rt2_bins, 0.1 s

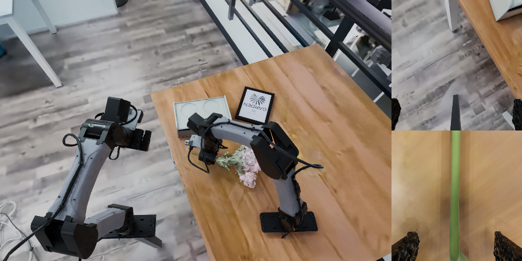R 268 -26 28, -2 -2 -100, 93 -38 -2, 63. L 256 245 220, 39 -9 -91, -22 -98 1, 94. Camera -143 29 952, 51 0 -86, -2 -100 -2

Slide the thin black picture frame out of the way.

0 138 123 142 133 129 127 10 128 128 128 128 128 128 0
